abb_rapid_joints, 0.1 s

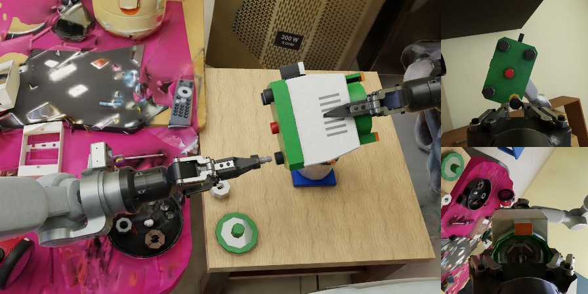R joints -120 -29 68 100 -61 29 54, 400 -68 290, -9 96 -26, -52 18 84, 80. L joints 153 27 -71 -104 -131 11 70, 336 47 256, 8 -96 26, -20 24 95, 20. Camera 3 205 869, 50 -16 -85, -9 -99 14
T_ROB_R: MoveAbsJ [-119.6,-29.3,67.8,100.3,-61.0,29.2,53.7], vmax, fine, tool0;
T_ROB_R: g_MoveTo 80.1;
T_ROB_L: MoveAbsJ [152.6,27.5,-71.5,-104.3,-130.6,10.9,70.0], vmax, fine, tool0;
T_ROB_L: g_MoveTo 19.5;

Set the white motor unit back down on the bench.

T_ROB_R: g_MoveTo 39.9;
T_ROB_L: MoveAbsJ [153.1,27.7,-71.4,-105.5,-131.4,9.6,69.1], vmax, fine, tool0;
T_ROB_L: g_MoveTo 0.0;
